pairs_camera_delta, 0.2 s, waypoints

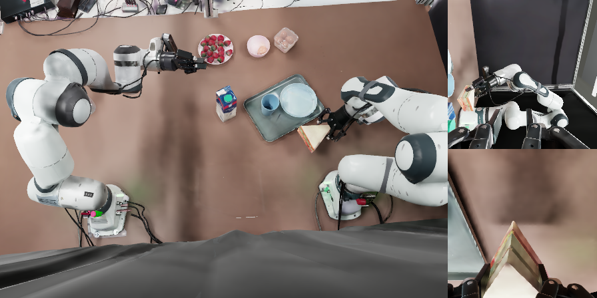R 427 -73 1258, -51 47 72, 45 86 -24, 61. L -86 -339 1116, 97 12 -20, -16 -29 -95, 35. Camera 1304, -1 -26 -97

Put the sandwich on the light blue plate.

R: position x=+0 y=-1 z=-2 rotation rx=+0.1 ry=+0.1 rz=+0.0 grip=-40 | L: position x=+0 y=+0 z=+0 grip=-1
